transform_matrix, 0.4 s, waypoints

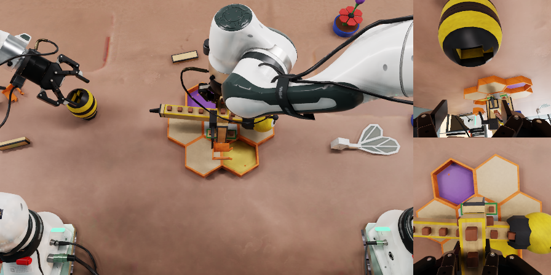R 337 -17 195, 1 1 -100, -5 -100 -1, 32. L 388 399 170, -21 -72 -66, 93 -35 9, 76. Camera -89 19 1042, 36 1 -93, 0 -100 -2
right matrix: 0.999 -0.048 0.006 0.337 -0.048 -0.999 0.012 -0.017 0.006 -0.012 -1.000 0.195; gripper: 0.032
left matrix: 0.295 0.932 -0.208 0.388 0.597 -0.350 -0.722 0.399 -0.746 0.089 -0.660 0.170; gripper: 0.076

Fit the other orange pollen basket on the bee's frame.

right matrix: 0.999 -0.051 0.004 0.337 -0.051 -0.999 0.011 -0.017 0.003 -0.011 -1.000 0.195; gripper: 0.000
left matrix: 0.303 0.918 -0.257 0.394 0.596 -0.393 -0.701 0.462 -0.744 0.059 -0.665 0.167
